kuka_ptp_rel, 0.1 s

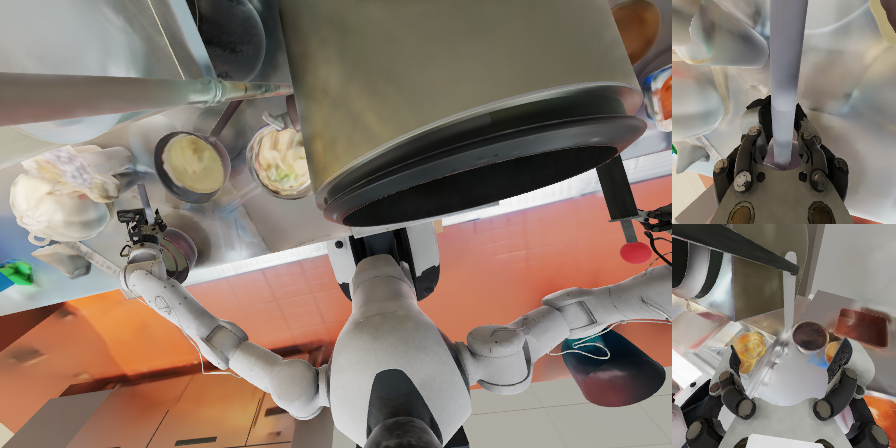R joints -102 -33 158 -91 16 -48 79, 353 -549 402, 84 48 -27, 49 -87 -1, 121. L joints -118 32 97 -52 65 -37 -36, 459 701 83, 52 21 -83, -24 -89 -38, 23. Camera 641 -74 956, -39 18 -90, -28 -96 -7

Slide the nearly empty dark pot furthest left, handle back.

L: PTP_REL {A1 -2.40, A2 1.88, A3 0.40, A4 0.60, A5 0.40, A6 3.36, A7 -3.12}
L: GRIP(0.0)
